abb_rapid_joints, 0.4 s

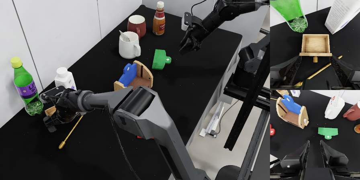R joints 24 59 -38 -6 38 6, 244 -202 142, 54 22 -81, 38 -92 0, 32. L joints -5 119 -85 -19 32 34, 503 233 24, 45 -21 -87, -41 -91 1, 88. Camera -2 635 787, 33 -61 -72, -88 -48 0
T_ROB_R: MoveAbsJ [24.5,58.9,-37.8,-5.9,38.1,6.4], vmax, fine, tool0;
T_ROB_R: g_MoveTo 32.0;
T_ROB_L: MoveAbsJ [-5.2,119.4,-84.8,-18.9,31.9,34.1], vmax, fine, tool0;
T_ROB_L: g_MoveTo 87.7;

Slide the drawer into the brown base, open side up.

T_ROB_R: g_MoveTo 32.1;
T_ROB_L: MoveAbsJ [-9.5,111.7,-87.8,-12.1,41.8,23.1], vmax, fine, tool0;
T_ROB_L: g_MoveTo 46.7;
